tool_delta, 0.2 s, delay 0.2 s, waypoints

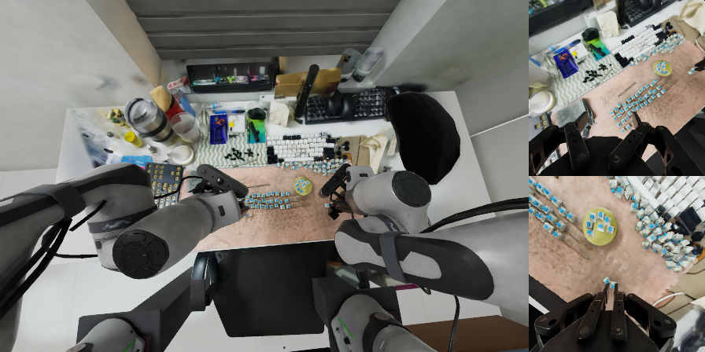R 278 680 48, 0 100 -1, 70 1 72, 14. L -80 592 73, 22 91 34, 86 -1 -52, 88. Camera 714, 4 98 21, 100 -4 0

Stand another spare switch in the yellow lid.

R492501500500500497499 L499500500500501500501
